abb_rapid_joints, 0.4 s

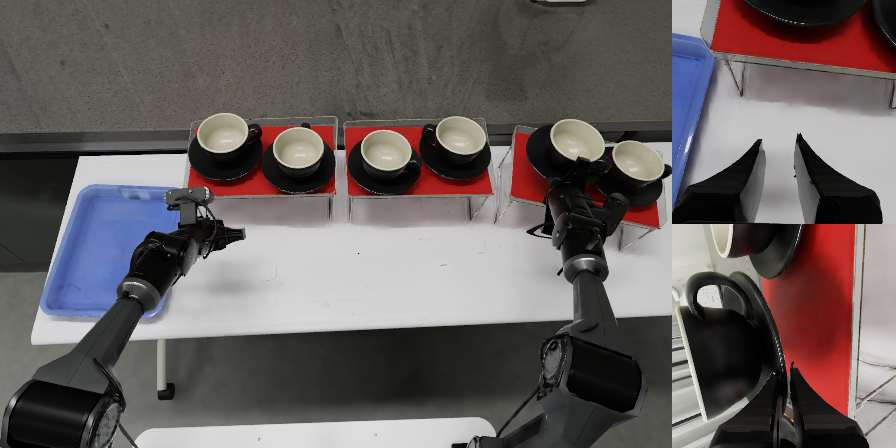R joints -21 102 -76 -1 9 93, 486 -486 206, 79 -32 -52, -48 20 -86, 6. L joints -13 96 -65 3 28 -19, 422 197 151, 59 -9 -80, 2 -99 13, 22. Camera 1 0 936, 48 -5 -88, -4 -100 3
T_ROB_R: MoveAbsJ [-21.1,102.1,-75.8,-1.1,9.2,93.1], vmax, fine, tool0;
T_ROB_R: g_MoveTo 6.3;
T_ROB_L: MoveAbsJ [-12.8,96.1,-65.2,3.0,27.9,-19.4], vmax, fine, tool0;
T_ROB_L: g_MoveTo 21.6;

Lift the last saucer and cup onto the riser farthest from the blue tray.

T_ROB_R: MoveAbsJ [-20.8,103.1,-71.6,-1.5,4.6,93.1], vmax, fine, tool0;
T_ROB_R: g_MoveTo 0.0;
T_ROB_L: g_MoveTo 21.9;
